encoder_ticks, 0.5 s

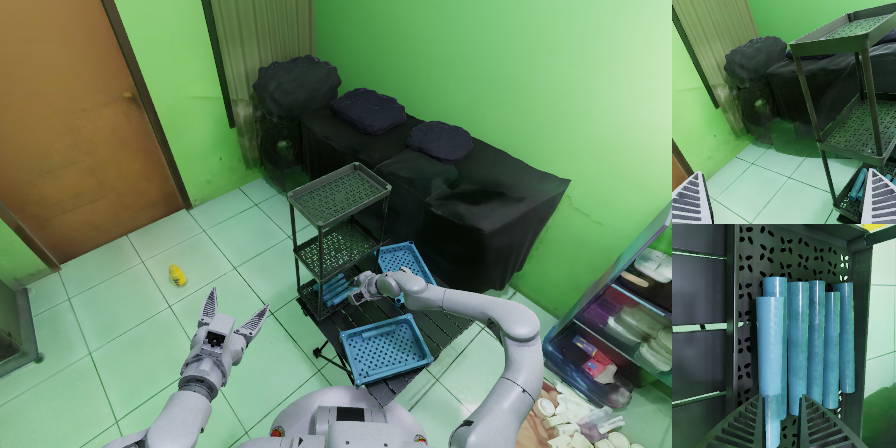R joints 57 -41 -116 -110 15 -24 35, 620 11 61, 44 37 -82, 63 52 58, 26. L joints 137 50 -168 -142 -167 65 39, 290 291 486, 94 -1 -34, -11 -96 -27, 119. Camera -125 59 1187, 70 2 -72, 5 -100 2
2692,1579,727,797,2221,1773,2444,26,3611,2618,131,432,145,2784,2487,119

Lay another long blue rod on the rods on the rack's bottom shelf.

2708,1568,730,781,2227,1767,2458,28,3611,2618,131,432,145,2784,2487,119
